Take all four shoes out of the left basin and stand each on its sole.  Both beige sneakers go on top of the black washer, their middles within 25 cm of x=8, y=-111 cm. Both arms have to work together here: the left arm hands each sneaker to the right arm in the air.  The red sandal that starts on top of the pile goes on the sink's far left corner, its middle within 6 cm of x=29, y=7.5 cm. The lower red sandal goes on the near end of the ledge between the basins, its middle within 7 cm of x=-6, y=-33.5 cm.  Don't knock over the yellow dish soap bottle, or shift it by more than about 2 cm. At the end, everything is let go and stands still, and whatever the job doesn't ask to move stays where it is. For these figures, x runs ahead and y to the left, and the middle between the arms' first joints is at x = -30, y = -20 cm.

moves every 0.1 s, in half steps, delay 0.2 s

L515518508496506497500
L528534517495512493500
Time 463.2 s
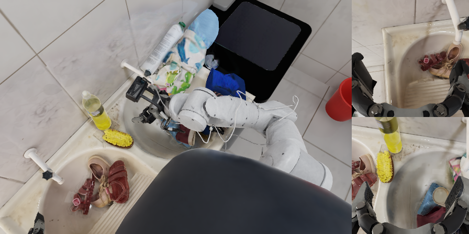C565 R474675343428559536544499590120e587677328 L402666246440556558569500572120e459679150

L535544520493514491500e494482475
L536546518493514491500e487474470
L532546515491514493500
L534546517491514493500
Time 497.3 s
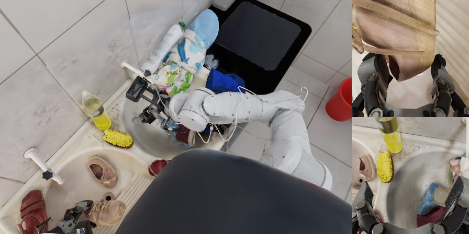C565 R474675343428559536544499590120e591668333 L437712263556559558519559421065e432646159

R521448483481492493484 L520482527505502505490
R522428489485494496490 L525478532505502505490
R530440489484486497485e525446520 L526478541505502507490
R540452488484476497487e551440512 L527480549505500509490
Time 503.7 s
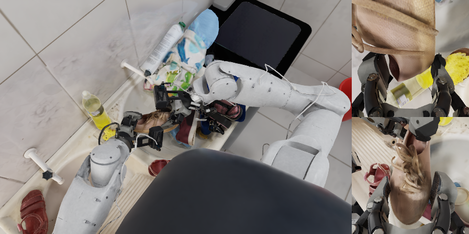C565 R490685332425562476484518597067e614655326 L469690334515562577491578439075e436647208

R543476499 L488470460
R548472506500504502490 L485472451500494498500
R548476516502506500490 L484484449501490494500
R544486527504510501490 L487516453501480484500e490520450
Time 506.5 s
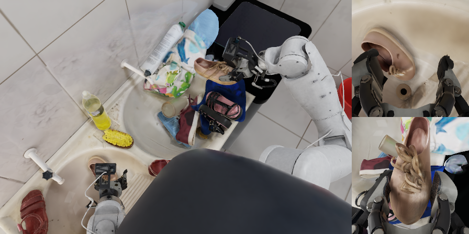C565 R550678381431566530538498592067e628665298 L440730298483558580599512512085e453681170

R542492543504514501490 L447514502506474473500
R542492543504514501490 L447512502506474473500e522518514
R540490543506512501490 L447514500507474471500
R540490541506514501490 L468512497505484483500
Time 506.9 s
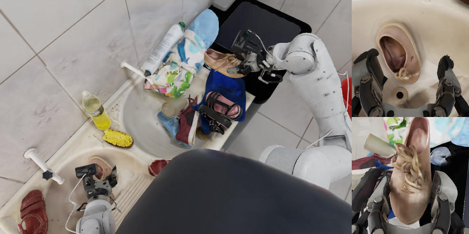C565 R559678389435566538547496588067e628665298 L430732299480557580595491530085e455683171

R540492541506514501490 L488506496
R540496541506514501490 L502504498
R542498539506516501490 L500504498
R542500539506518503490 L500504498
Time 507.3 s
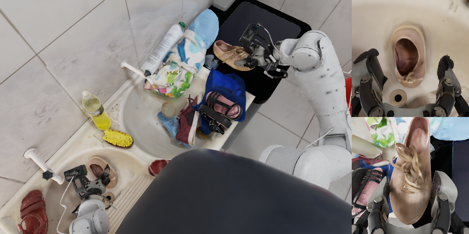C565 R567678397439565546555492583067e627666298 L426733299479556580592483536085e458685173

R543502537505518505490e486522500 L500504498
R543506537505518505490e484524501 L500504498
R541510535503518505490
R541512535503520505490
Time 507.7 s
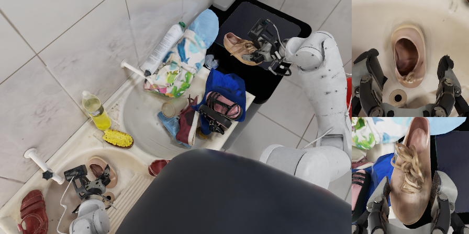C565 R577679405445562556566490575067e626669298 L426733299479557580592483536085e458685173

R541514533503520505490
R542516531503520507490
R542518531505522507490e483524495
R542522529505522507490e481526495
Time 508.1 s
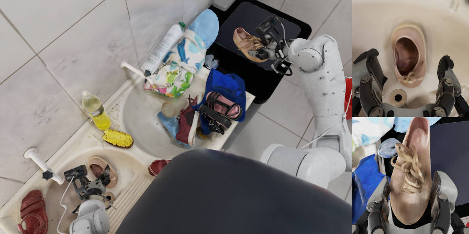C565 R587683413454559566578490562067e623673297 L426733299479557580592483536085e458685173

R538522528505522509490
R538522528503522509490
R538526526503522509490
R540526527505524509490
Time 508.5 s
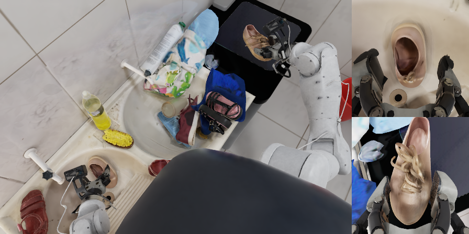C565 R595688418462555574586493550067e620676296 L426733299479557580592483536085e458685173

R541528525503524509490
R539528524503524509490
R538526526505524509490
R520516515503512507490e502498498
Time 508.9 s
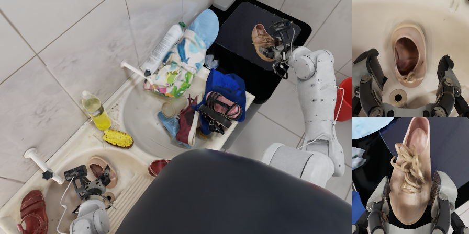C565 R604694423473552581594497534067e618679295 L426733299479557580592483536085e458685173

R516512513501510506490e506496501
R524514516501514504490
R524516516503514505490
R513506510502508502490
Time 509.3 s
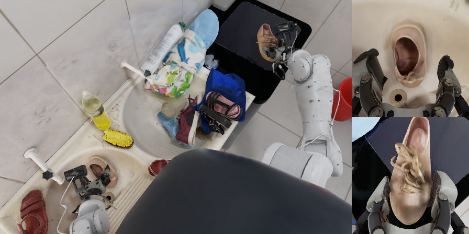C565 R609698427480550584597500523067e617680296 L426733299479557580592483536085e458685173

R511506508502506502490
R511504510502506502490
R511504510501508504490e506494503
R509502509502506502490e508492501
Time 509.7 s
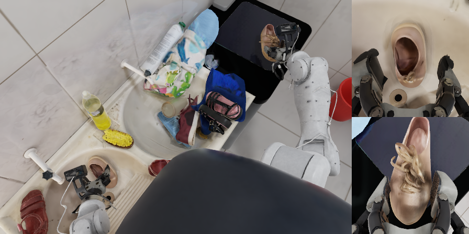C565 R612701428484549586598502517067e616680296 L426733299479557580592483536085e458685173

R509502507502504500490
R509504507502506502490
R509502507502506502490
R507500507
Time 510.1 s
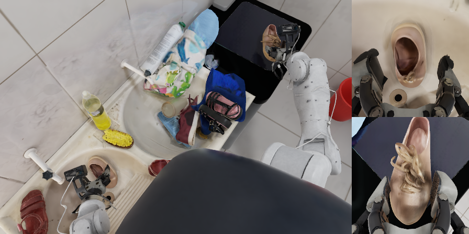C565 R615702430487548587599504513067e617680297 L426733299479557580592483536085e458685173

R503498505
R499494504
R497492504
R498492502
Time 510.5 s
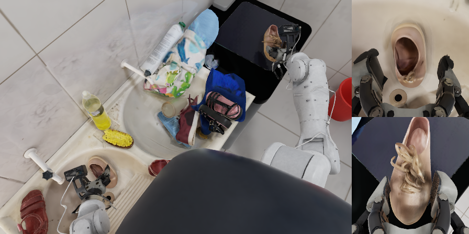C565 R616703430488549587599504511067e616680297 L426733299479557580592483536085e458685173

R498494502
R498494502
R500496502
R500496502
hold
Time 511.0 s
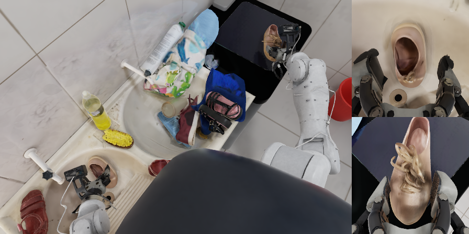C565 R615703430488548587599504511067e616680297 L426733299479557580592483536085e458685173

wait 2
R509514509 L496510514
R515530521 L490518525
R519544523 L487520532
R519546523 L485520532
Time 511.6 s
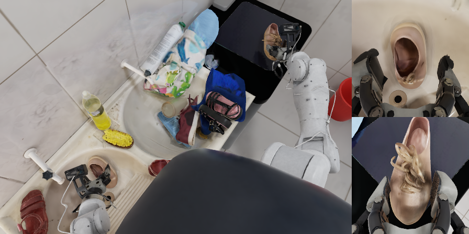C565 R617704433488547587599504512067e616680299 L425735301479557580592483536085e458685176

R519546523 L485520532502500500500
R517546521 L485520532
R512540514 L489512519
R507534507 L495502507
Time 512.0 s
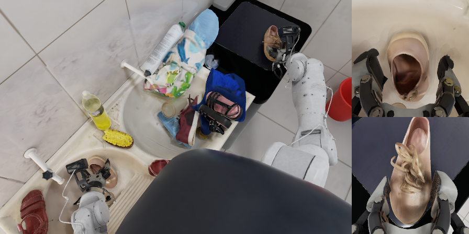C565 R621713438488547587599504512067e614678304 L423740308479556580592483536085e458685183

R502532502 L496498501502498502460
R500532500 L498498502502500500460
R500520498 L500498500500500500460
R500510498 L500500500500500500460
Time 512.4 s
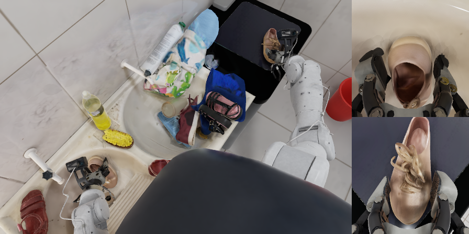C565 R621718439488547587599504511067e613678306 L422740309479556580592483536066e458685185

R501502496500500500522 L500500500500500500460
R501500494500500500522 L500500500500500500460
R503478480500500500518
R505464468
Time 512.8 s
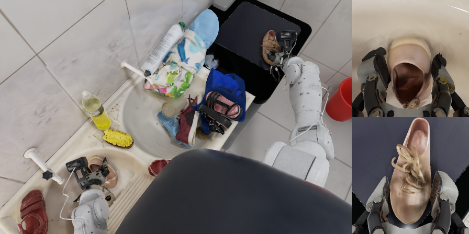C565 R621718439488547588599504512083e614679305 L422740309479556580592483536066e458685185

R507462469
R505480481
R505486483
R505486481
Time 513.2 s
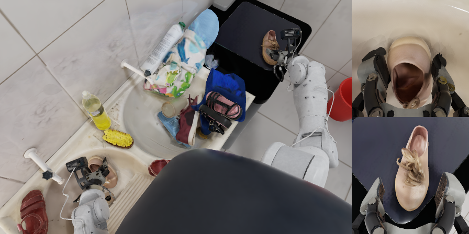C565 R622710434488546588599504512087e616679300 L422740309479556580592483536066e458685185

R507484483e519490483
R504490485e519488485
R504494486
R504494488
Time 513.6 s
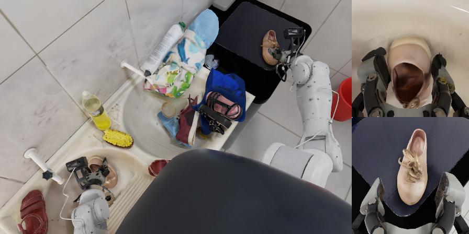C565 R622707431488546588599505512087e618678298 L422740309479556580592483536066e458685185

R506496489
R504496488
R504496488
R504500490e513488492
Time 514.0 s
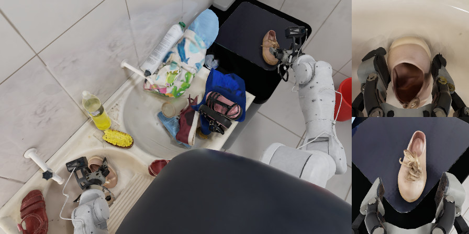C565 R622704430488546588599504512087e620677296 L422740309479556580592483536066e458685185

R503504494e513488496
R501508496
R500506498
R500506498
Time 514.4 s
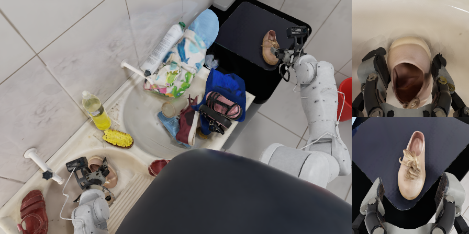C565 R623703429488547588599504511087e621676295 L422740309479556580592483536066e458685185

R500506498
R500506498
R500504498
R500504498
hold
R482494487504498499500 L500472500
R464484474509496497500 L500444500
R452478470511496498500 L506426501
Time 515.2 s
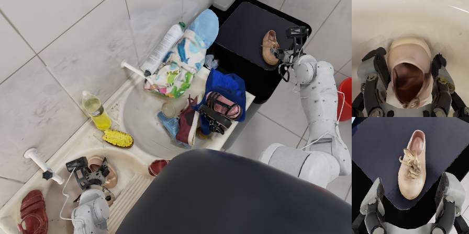C565 R622704428488546588599504512087e621677293 L423740308479557579592483536066e458685184

R450478470512496498500 L514426500502504502490
R450478470513494496505 L529442496499508504490
R452480470511494496505e504504462 L535454493499510506490
R452478470511494498505e504502464 L541460494499510504490
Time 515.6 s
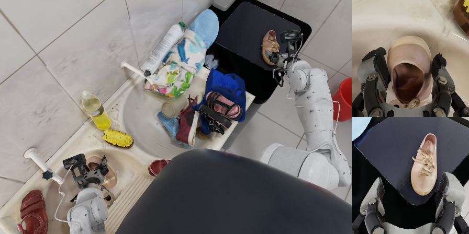C565 R611699421486538591599500515090e620680285 L427726307481558579593485533066e456683180

R450480470511494498500 L544462493500508500490
R450478470512494498500 L536454500505504497490
R450478470512494498500 L530448505507500491490
R452478468512494498500 L521442509512496488490
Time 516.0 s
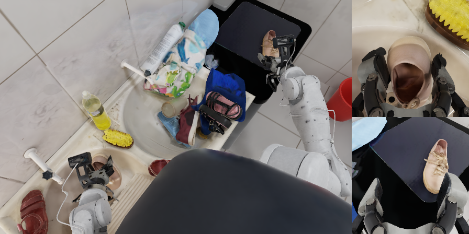C565 R601694415483531593598497519093e619681277 L435718306485558580594483529066e455683177

R450478468513494496500 L515440510512494488490
R452480470511496496505 L512442512513494484490
R450480470511494498505 L512438516515494482490
R450478470512492498500 L505440517517492484490
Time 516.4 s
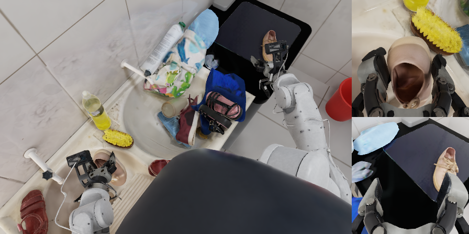C565 R593691410481525595597493521095e618683272 L438709308488554584591472531066e456684177

R450480468511494498500 L505438517517492482490
R450484468511494498500 L503440517515490480490
R448482468511492498500 L503438519515490482490e523514520
R450486468509490497505 L503438519517490482490e527516522
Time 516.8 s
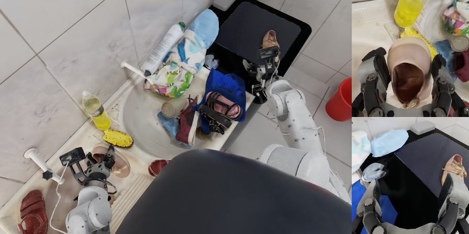C565 R583687404477517596596489525098e617683266 L440698311489547588584457533066e459686179

R448486468511490496505 L501438518517490480490
R449488466511490496500 L501440516517490480490
R449490466509488497500 L501438516517490480490
R450492468507488495500 L501440516517490480490
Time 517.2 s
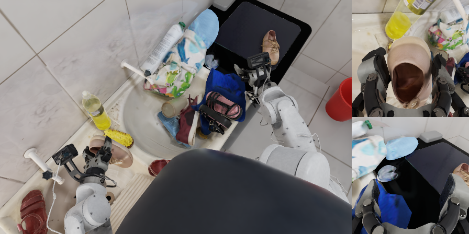C565 R573684397471511595594485530102e616683262 L441687314489538592575443533066e463688184

R450492468507488495500 L499438518517490480490
R449492466509488497500 L501440518515490480490
R449494466509486495500 L501438516515490480490
R449498466507486495500 L501438516517490480490
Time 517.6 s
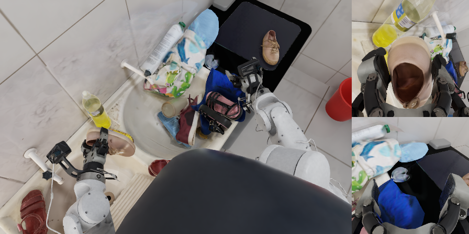C565 R563683391464507593591480537102e616682258 L441676318487531594563429532066e467689189

R449498466507486495500 L499438516517488482490
R449498466507484495500 L498462510510494489490
R449500466505484495500 L500484502
R449502466505484495500 L496494499
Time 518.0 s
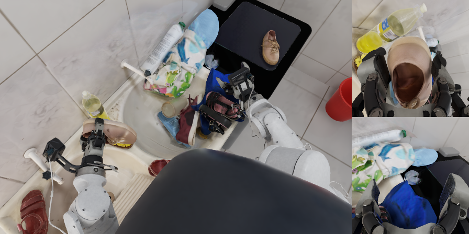C565 R552683383453504588585474546102e617680256 L442666321485524596552419528066e471690194

R447500463507484493500 L496496499
R449502466505484493500 L496496499
R449502466505482495500 L496496499
R449502466505480493500
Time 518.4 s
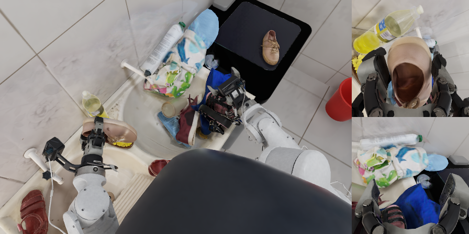C565 R543683377445504583579468553102e618679256 L442666321485523596552419528066e471690194

R449506466505482493500
R449506466505482493500
R449506464503480492500
R449506466503480492500
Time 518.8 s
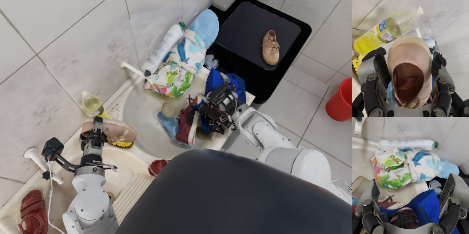C565 R532685370435504576569463562102e620678258 L442666321485523596552419528066e471690194

R449508466503480492500
R449508466505480493500
R451508466505480493500
R451508466503480492500
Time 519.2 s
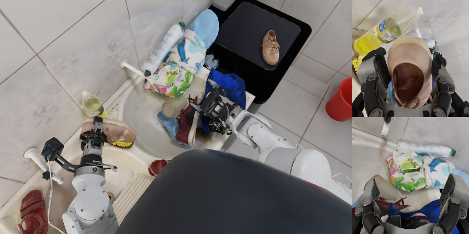C565 R522687363425507566558457570102e622677262 L442666321485523596552419528066e471690194

R451508466503482492500
R451508466505482493500
R449504464507482495500
R451504464507484495500
